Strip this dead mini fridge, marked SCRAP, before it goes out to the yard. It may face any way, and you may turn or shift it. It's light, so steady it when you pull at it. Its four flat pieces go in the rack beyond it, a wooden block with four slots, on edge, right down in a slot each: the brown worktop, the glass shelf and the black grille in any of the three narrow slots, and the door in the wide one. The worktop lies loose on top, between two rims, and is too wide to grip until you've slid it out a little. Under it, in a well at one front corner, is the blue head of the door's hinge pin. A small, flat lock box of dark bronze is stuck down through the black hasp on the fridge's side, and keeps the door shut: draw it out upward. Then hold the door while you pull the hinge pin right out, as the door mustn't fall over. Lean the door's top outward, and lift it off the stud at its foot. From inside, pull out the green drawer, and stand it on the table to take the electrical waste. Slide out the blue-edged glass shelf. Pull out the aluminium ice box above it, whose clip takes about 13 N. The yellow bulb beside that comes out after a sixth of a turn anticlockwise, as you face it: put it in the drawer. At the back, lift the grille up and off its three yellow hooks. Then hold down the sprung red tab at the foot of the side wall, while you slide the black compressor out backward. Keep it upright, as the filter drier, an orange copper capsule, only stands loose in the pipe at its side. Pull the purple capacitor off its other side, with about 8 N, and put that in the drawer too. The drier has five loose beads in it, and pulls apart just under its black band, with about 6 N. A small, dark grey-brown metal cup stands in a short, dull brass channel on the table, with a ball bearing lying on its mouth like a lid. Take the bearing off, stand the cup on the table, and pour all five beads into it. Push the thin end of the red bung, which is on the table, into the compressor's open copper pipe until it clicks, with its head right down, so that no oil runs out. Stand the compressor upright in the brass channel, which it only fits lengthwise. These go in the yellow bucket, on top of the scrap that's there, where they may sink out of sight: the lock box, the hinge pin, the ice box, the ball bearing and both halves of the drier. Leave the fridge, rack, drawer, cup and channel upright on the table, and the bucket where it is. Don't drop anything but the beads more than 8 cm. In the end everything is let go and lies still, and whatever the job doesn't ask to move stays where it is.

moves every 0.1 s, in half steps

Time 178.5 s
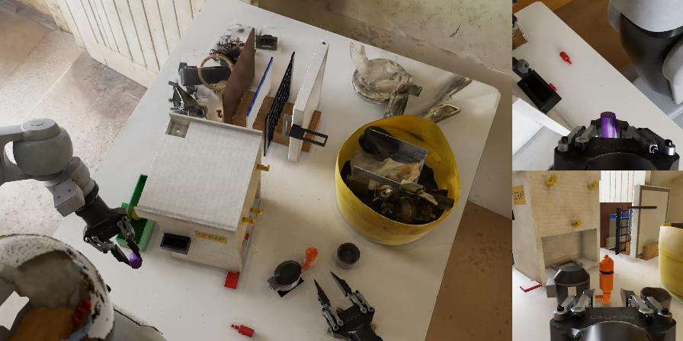C562 R538774332457524587590501544038e574684211 L446765337541582459416517449022e330684342

L487510558479466500490
L488508564479466500490
L489508569479466500490
L489506573479466500490
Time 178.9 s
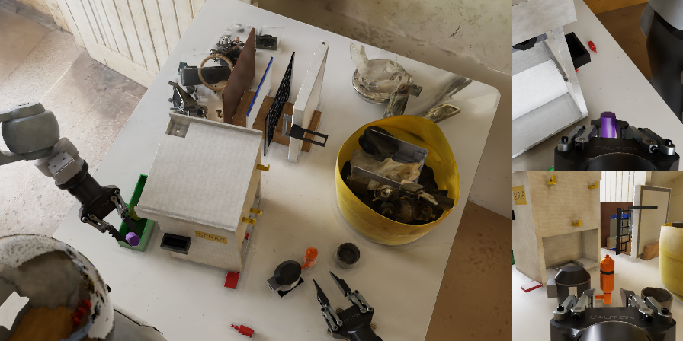C562 R538774332456524587589501545038e574684211 L444766349551575458430508429022e329684339

L492506574481468499490
L494504550488480500490
L497522532494488501490
L499532523494490501490
